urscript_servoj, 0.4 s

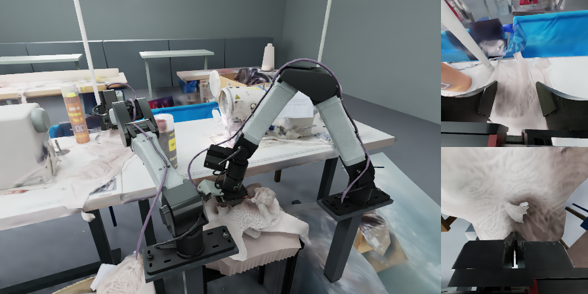R joints 60 123 62 -17 1 -33, 201 49 -83, 12 18 -98, 99 4 13, 0. L joints 14 161 141 1 16 6, 722 386 66, 95 -5 -32, -6 -100 -1, 86. Camera -394 322 480, 83 -31 -46, -35 -94 0
servoj([1.0405, 2.1421, 1.0848, -0.2949, 0.0205, -0.5795]) # right
rq_move(255) # right
servoj([0.2468, 2.8138, 2.4601, 0.0173, 0.2825, 0.1106]) # left
rq_move(4) # left

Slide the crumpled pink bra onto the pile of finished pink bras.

servoj([1.0383, 2.2050, 1.0754, -0.2172, 0.0146, -0.5777]) # right
servoj([0.2451, 2.8233, 2.4582, -0.0153, 0.2808, 0.1061]) # left
rq_move(1) # left
